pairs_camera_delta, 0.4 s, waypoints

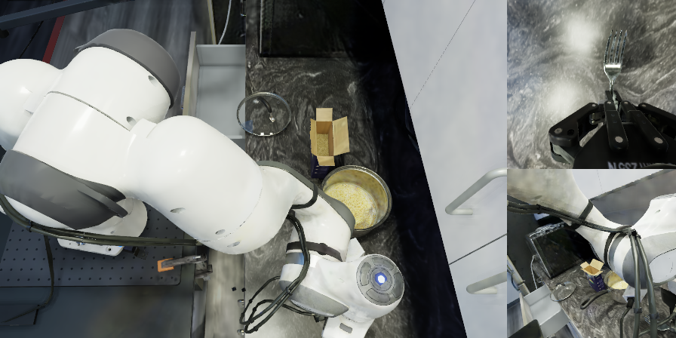R 182 312 823, 1 46 89, 95 -29 14, 7. Camera 938, 0 -47 -88

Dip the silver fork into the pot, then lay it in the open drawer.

position x=+44 y=-126 z=-23 rotation rx=-9.5 ry=+0.8 rz=-29.4 grip=-7
